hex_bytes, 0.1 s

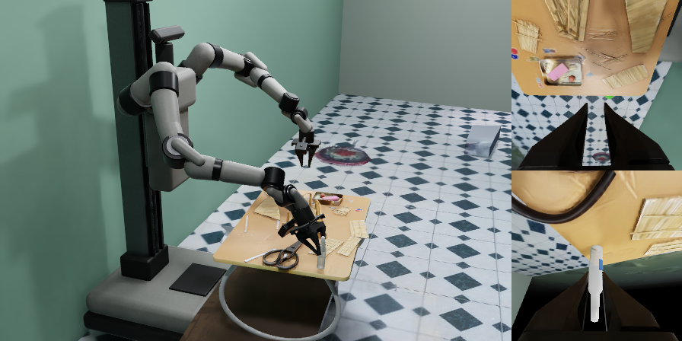R 187 769 1433, 44 85 -30, 63 -5 77, 20. L 189 696 1977, 0 100 0, -96 0 28, 25. Camera 829, 0 34 94, 100 0 0

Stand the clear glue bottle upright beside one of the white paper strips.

7D67FE7BE8037F87FFDE2800800800800800800B8A
